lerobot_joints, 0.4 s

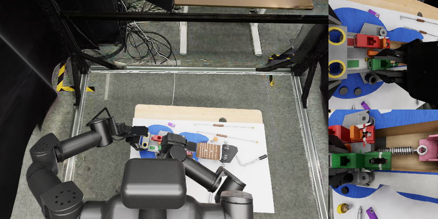R joints -14 -18 58 -105 -136 -64 -69, 313 -22 124, 3 28 -96, -99 11 0, 26. L joints -46 44 -88 -91 20 15 -37, 350 70 124, -7 -60 -79, -99 11 0, 88. Camera 59 -16 1364, 36 -1 -93, 3 -100 2
{"right_j1.pos": -14.0, "right_j2.pos": -17.7, "right_j3.pos": 57.8, "right_j4.pos": -105.0, "right_j5.pos": -135.8, "right_j6.pos": -64.3, "right_j7.pos": -68.5, "right_grip.pos": 24, "left_j1.pos": -45.8, "left_j2.pos": 44.2, "left_j3.pos": -87.6, "left_j4.pos": -91.5, "left_j5.pos": 20.2, "left_j6.pos": 14.7, "left_j7.pos": -36.6, "left_grip.pos": 83}

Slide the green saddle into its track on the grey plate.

{"right_j1.pos": -15.8, "right_j2.pos": -13.4, "right_j3.pos": 59.5, "right_j4.pos": -101.4, "right_j5.pos": -135.1, "right_j6.pos": -65.6, "right_j7.pos": -68.2, "right_grip.pos": 0, "left_j1.pos": -45.8, "left_j2.pos": 44.2, "left_j3.pos": -87.6, "left_j4.pos": -91.5, "left_j5.pos": 20.2, "left_j6.pos": 14.7, "left_j7.pos": -36.6, "left_grip.pos": 44}
